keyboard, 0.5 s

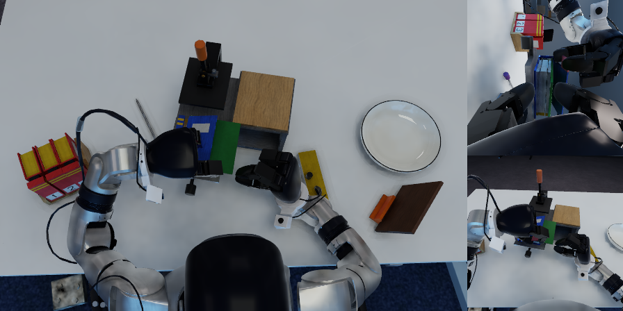R 13 726 239, -98 1 22, -1 -100 -1, 22, tips -13 69 128, -13 99 126, -49 43 59. L -58 698 234, 38 92 12, 92 -37 -15, 22, tips 6 67 126, 8 97 132, 46 40 57. Camera 849, 0 93 36, 100 0 0

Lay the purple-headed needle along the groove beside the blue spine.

R> z6 L> f2 i1 j3 z21 thumb 2 -6 1 index 1 4 1
